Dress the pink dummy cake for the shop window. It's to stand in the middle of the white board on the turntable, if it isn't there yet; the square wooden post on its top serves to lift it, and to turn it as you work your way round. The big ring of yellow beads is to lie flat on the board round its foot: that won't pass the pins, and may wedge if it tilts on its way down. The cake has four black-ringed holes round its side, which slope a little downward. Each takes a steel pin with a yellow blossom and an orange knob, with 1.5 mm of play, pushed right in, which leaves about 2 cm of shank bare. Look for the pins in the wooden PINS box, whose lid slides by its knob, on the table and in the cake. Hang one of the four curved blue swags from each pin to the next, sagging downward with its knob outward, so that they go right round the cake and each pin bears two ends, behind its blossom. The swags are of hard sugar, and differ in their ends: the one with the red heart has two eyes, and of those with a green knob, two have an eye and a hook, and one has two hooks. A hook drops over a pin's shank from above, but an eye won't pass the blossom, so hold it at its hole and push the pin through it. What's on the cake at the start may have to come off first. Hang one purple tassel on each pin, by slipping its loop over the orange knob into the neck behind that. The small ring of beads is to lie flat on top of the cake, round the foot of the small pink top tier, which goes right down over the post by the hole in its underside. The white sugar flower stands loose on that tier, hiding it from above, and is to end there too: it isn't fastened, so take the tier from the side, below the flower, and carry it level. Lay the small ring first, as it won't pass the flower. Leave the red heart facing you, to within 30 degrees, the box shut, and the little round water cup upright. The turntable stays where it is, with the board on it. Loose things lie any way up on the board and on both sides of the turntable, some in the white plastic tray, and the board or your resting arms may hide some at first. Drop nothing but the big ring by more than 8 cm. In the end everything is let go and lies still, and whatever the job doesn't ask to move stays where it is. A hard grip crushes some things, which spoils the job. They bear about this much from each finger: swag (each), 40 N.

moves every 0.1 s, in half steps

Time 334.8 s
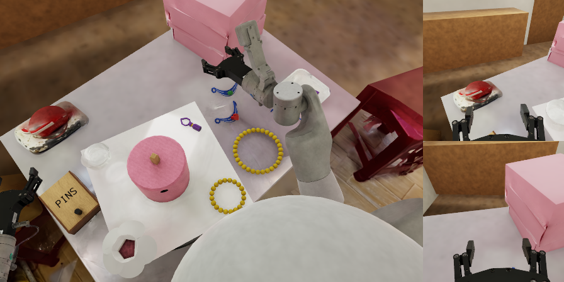C566 R503650383442529576580502560071e576675275 L395648300480525595598497522071e454672189

R511514488498490490500 L527488505490510502500
R521528473498480478500 L553474507478520502500
R539542464497472467500 L577456513471530508500
R545550456495466461500 L591450516465536511500
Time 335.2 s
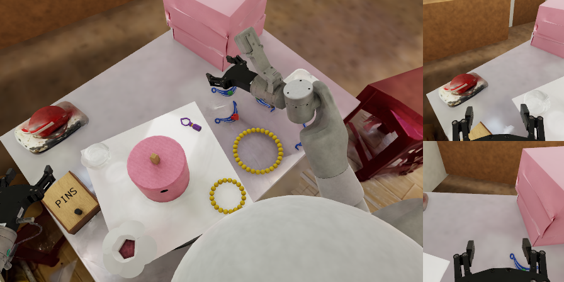C566 R507656376435541564567492573071e589671278 L408644302495541591600500505071e440666188

R553554455497464458500 L578456511472530510464
R553554455497464458500 L554470505479518510464
R553558451497464458462 L549486501478516509475e400370459
R552562448497464458462 L554484501478518509492e411370481
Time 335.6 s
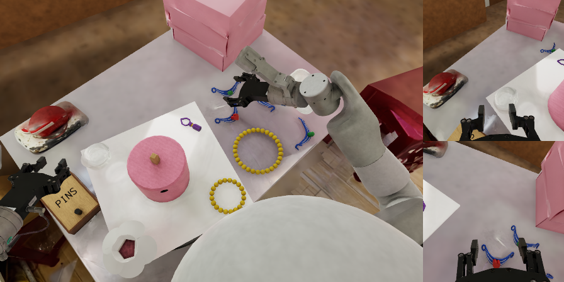C566 R516667365434561545541479589051e612657285 L422637303508555583599503489036e418644183

R555568443495464457474 L548482503479516510500
R558568440495462457492e578404520 L548482503482514509500
R562570437497462458500e566404516 L550480503485514508500e456400520
R563572436497464458500 L551480502485514508500e462400525
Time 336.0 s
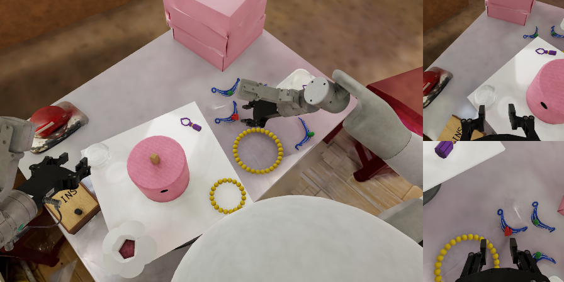C566 R527681352445579526508474596034e626640289 L434635303515566574597504477035e407624186

R558570436495464457500 L538484500485510508500
R553564437494462459500 L533484501487510507500
R547550448498462461500 L533486501490510506500
R542544454498464461500 L532486499490508506500
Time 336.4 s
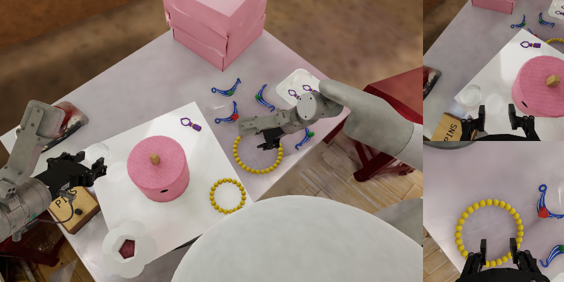C566 R538695339467594510474481595034e629629293 L443633303519573565595504469035e403610192

R533536458497464462500 L532488499490510506500
R526530464496462464500 L534486500490510506500
R520526470496466469500e470496541 L557490494481516506500
R516522474499472472500e472476546 L578492489473522509500
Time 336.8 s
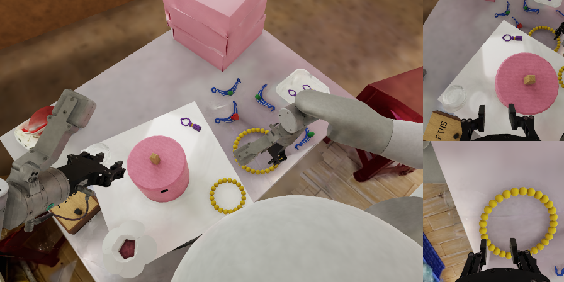C566 R544702330489599500449494586034e625629300 L452632302522580556592501461035e402599198

R513512489501480480500 L561492491479518510500
R507502499502486488500 L536492496487512507500
R504502502501494494500e490480520 L517498498494506503500
R499496506
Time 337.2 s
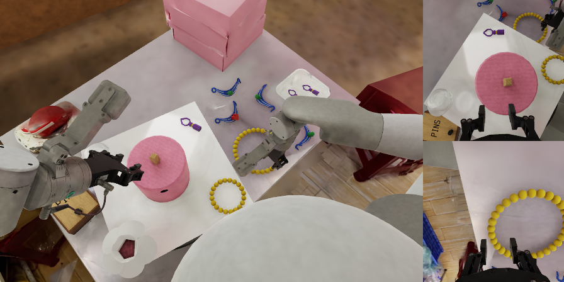C566 R546705327500600499440501580034e622624305 L461631300524587544588500452035e404584206

R500496509
hold
hold
hold
R520522501500498500500 L527508509500498500500
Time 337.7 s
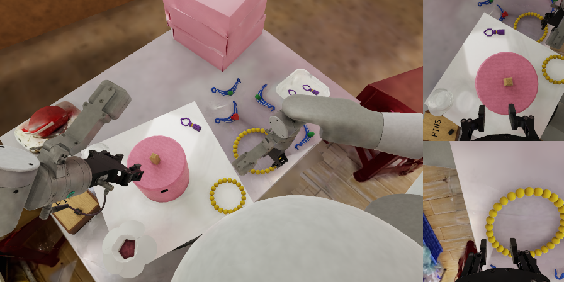C566 R546705329499600501440499580034e622624306 L462632301524587544588500452035e404584206

R536544501 L550514517500494500500
R534536495 L536512509
R522534493496498498500 L520518510e513468514
R513538498e498494504 L519526516e513470514
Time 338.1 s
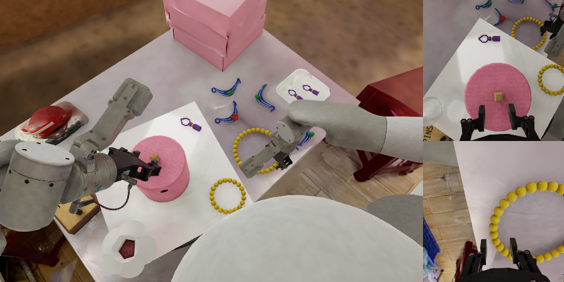C566 R551712328499600500438500579034e624623304 L469635303523587545589500454035e406578211

R513540496e497494505 L516526513
R509518505 L510516507
R504516502 L505514507
R500520500 L504516509e508486506
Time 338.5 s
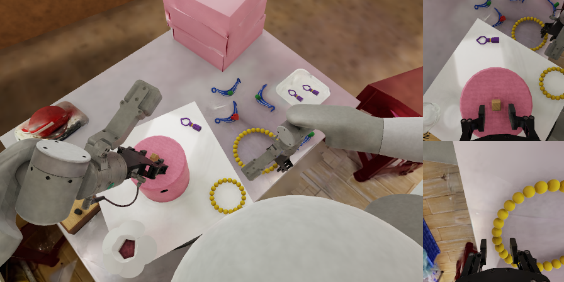C566 R553717329500600500439500579034e624623304 L471639305523587544589500454035e408576214

R500520496 L505516507e508482506
R499518497 L501512507
R499514497 L502508505
R499514497 L502510505
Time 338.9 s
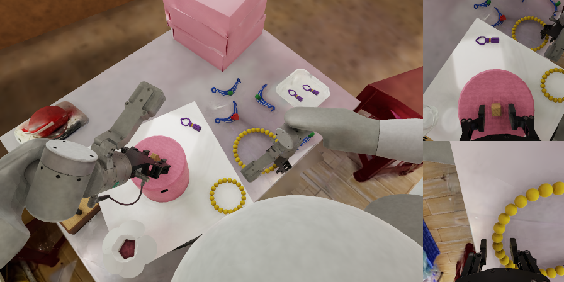C566 R552720329500600500439500579034e623624304 L472641306522587544589501454035e409574216

R499514497e494496508 L503512508
R499516497e494496508 L503514506e505490507
R498506504 L502508505e508486502
R499500502500500500465 L499500502500498500465
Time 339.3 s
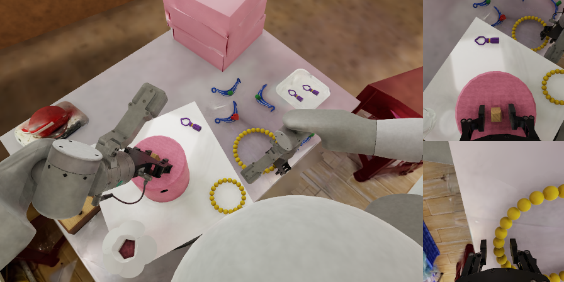C566 R553722329500600499438500579028e622624305 L472643307523587544589500454029e409573217

R500500500500500500465 L499498502501498498465
R498500499500500500478 L499500502501500498478
R498500499500500500484 L500500500500500500487
R500500500500500500484 L500500500500500500487
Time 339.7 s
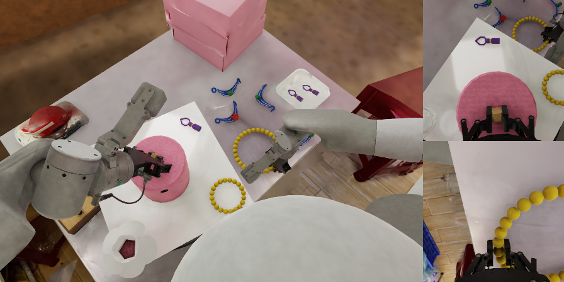C566 R553722329500600499439500579016e622623305 L472643307522587544589500455014e409572217

R500500500500500500484 L500500500500500500487
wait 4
R500470500 L500488500
R500440500 L500478500
R496452507 L500478504
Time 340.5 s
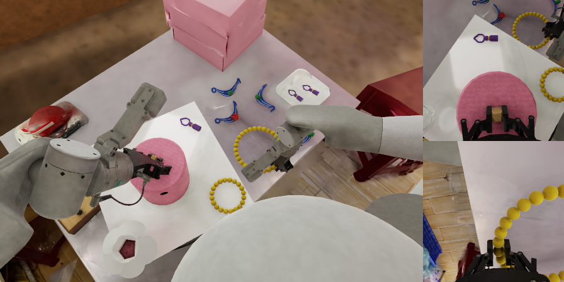C566 R553717328500600498438501579016e623621305 L472643306523588543589499455014e410572216

R495450506502500505490 L499472511
R494436499499502511490 L501468507
R495434506500502509490 L503468508
R495434506501504512490 L500466513504504500490e512478495
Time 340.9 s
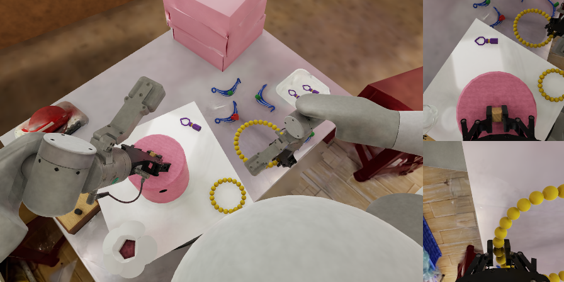C566 R552706328496600498439499579016e627616303 L472639306523587543589499455014e410570216

R489428503498504517490 L497462519503508499490e513478498
R495424506500504518490 L493462521504506500490
R496450507502502510490 L495472518
R497452505502502510490 L499478524503512499490
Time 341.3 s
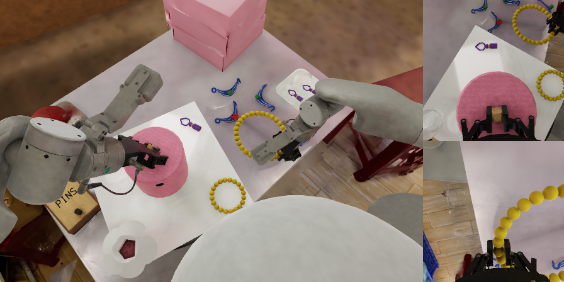C566 R550692327484599496441494581016e632609297 L472634309526587542586499449014e412568216

R490436497497502514490 L495478536502522501490
R491424504501504516490 L492478545503522499490e509494530
R495454506502502510490 L499484529504512497490e514480512
R489458499502498505490 L495484531503512499490
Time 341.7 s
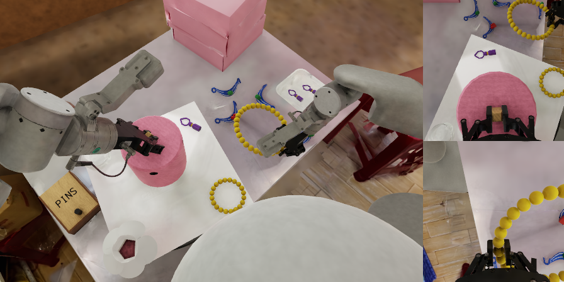C566 R548681326475597494443490582016e634605293 L471632315531587538578499437014e413568221

R477444484499496506490 L492480541502522501490
R475442487499496506490 L495480545503522499490
R470450480499492502490 L498478544504522497490
R458454467498486499490 L495478545503526499490
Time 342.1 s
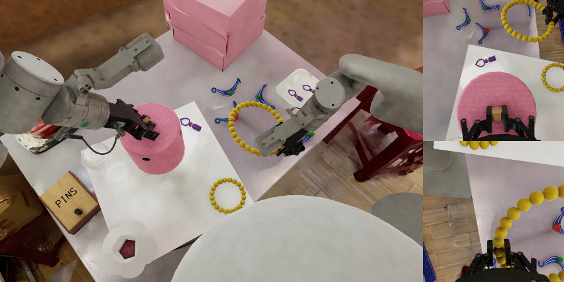C566 R544672323474596492441491580016e634605294 L470629321537587532567499426014e415567227

R458462467500486500490 L492482541503522499490e524488537
R455472465500484496490 L493484539503520499490
R451476456499480488490 L493484539502522501490
R443466454503474486490e431438577 L491482543503522499490
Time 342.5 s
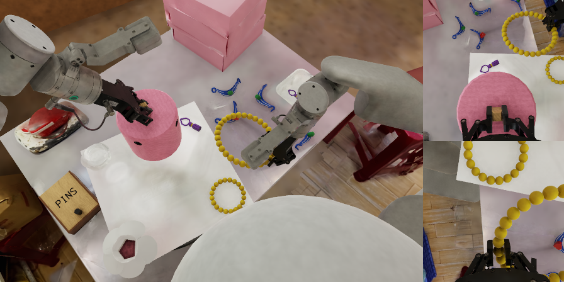C566 R535668313479597484432497573016e626605304 L468627329542587525551500414014e421565236

R435462455507470486490e414426584 L497486528501512498490
R434464457508470484490e402426580 L498492512
R443472466509474487490 L501492503
R441486470506474489490 L501492503
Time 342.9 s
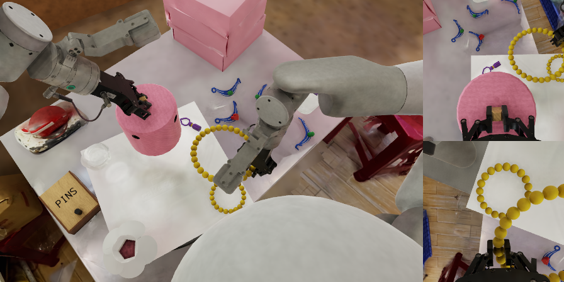C566 R523663304492599485420503559016e608593318 L468626332543587523549499413014e422565239

R435492469505470491490 L501492503
R448494478504476493490e415452528 L501492503
R446500488506476497490e417450517 L501492503
R434504502511472497490 L501494503
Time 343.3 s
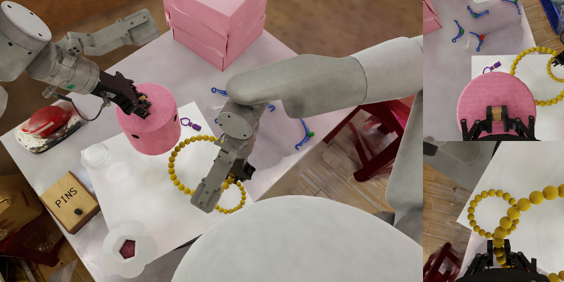C566 R512662301499599488410505544016e591585324 L468626332543587524549499413014e422565239

R449504498508478497490 L502496501
R451510504507478499490
R440514512510472503490e428464496
R448512509508476502490e436456489
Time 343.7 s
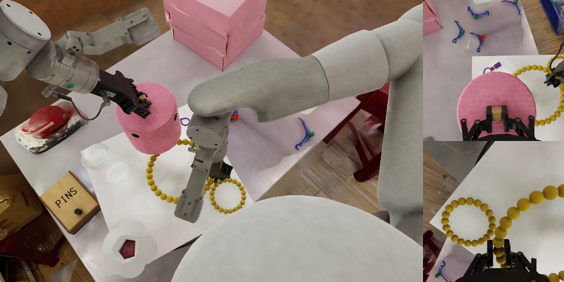C566 R500665302500600493404502527016e576580325 L468626332543587524549500413014e422565239

R454508514509480500490
R455510513509482500490
R460512508506482501490e450474488
R466510505504486500490e457466482 Le505490498
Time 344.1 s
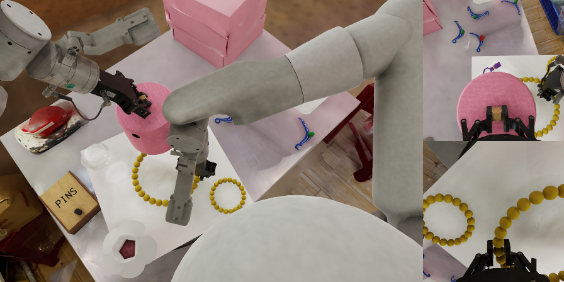C566 R492667304500600498401501515016e567576324 L468625332544587524549499413014e422565239

R480502508506492501490 Le506490497
R492508503 L497502501
R497516501
R498518499e485482490
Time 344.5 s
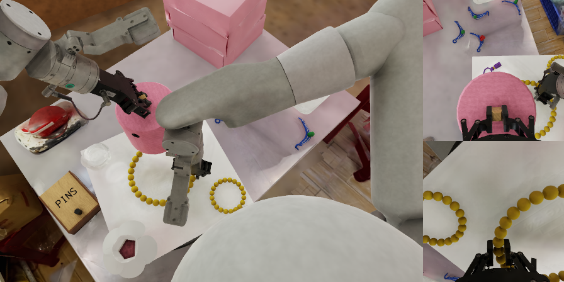C566 R490669304500600499401500512016e563574322 L468625332543587524549500413014e423564239

R498516499e482476486
R499506506
R498508504
R497512501
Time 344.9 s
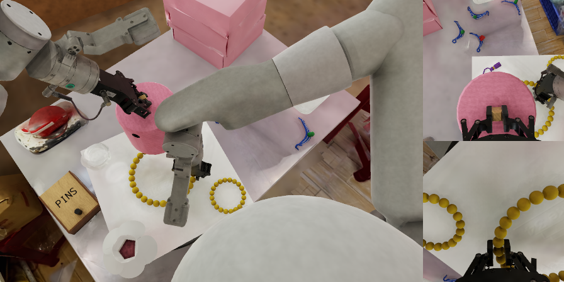C566 R490671305500600500401500512016e561571321 L468626332544587524549500413014e423564239

R500514500
R500508500500498500519e492490494
R500502500500500500519e493488492
R499498502503500499515
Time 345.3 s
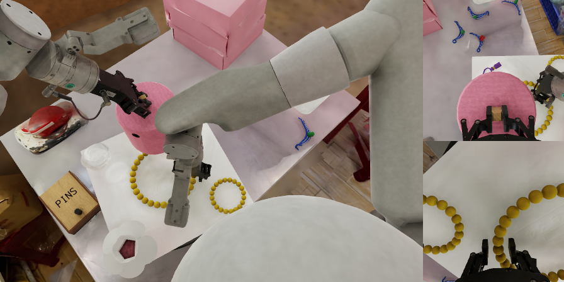C566 R490673304500600500401500512031e560570320 L468625332544587524549500413014e423564239

hold
hold
hold
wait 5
R500472500
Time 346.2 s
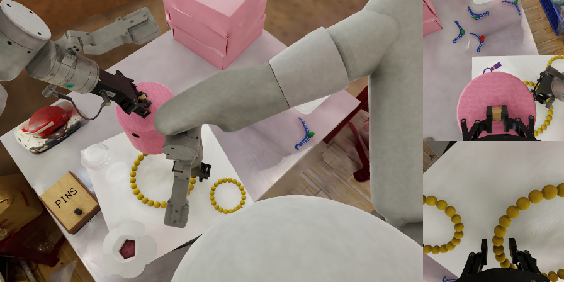C566 R490672304501600500401501512033e561570320 L468625332544587524549500413014e423564239

R500446500
R503442499495502504500
R511452497490506506500
R526474493483510507500e556490497 L505512473
